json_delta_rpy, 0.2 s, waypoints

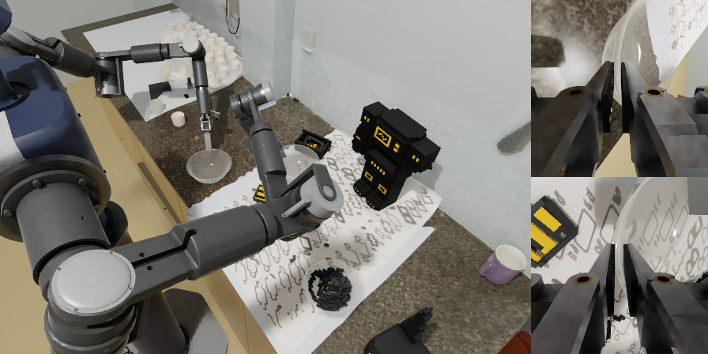R 563 -38 104, 41 0 -91, 91 -1 41, 7. L 441 223 63, -31 -65 -69, -30 -63 72, 6. Camera 83 -656 933, 38 55 -74, 83 -56 0

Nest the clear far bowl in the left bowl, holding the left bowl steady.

{"right": {"position": {"x": 0.0, "y": -0.2, "z": 5.0}, "rotation": {"roll": 0.1, "pitch": 0.0, "yaw": 0.0}, "grip": 0.04}, "left": {"rotation": {"roll": 0.2, "pitch": 0.3, "yaw": 0.6}, "grip": 0.03}}
